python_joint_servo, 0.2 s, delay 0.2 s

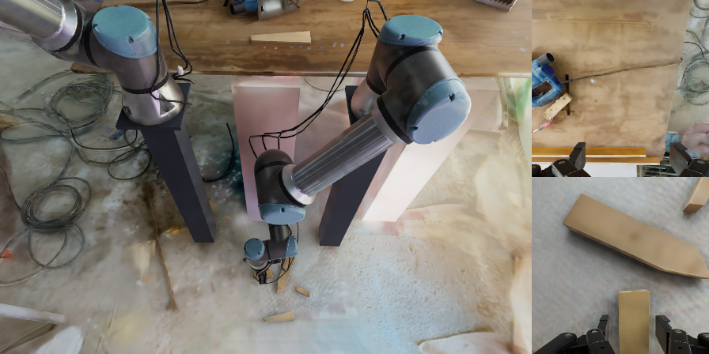R joints 189 49 44 -177 -90 3, -181 10 -826, 1 -10 -99, -99 -11 0, 52. L joints 72 -126 112 -102 -82 -16, 375 350 406, 45 0 -89, 0 100 0, 88. Camera -616 -16 607, 55 2 -84, 3 -100 0
right.servo_j([3.300, 0.859, 0.771, -3.098, -1.568, 0.046])
right.gripper.move(0.052)
left.servo_j([1.259, -2.191, 1.955, -1.785, -1.427, -0.275])
left.gripper.move(0.088)

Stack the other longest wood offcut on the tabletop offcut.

right.servo_j([3.300, 0.798, 0.881, -3.149, -1.567, 0.041])
right.gripper.move(0.053)
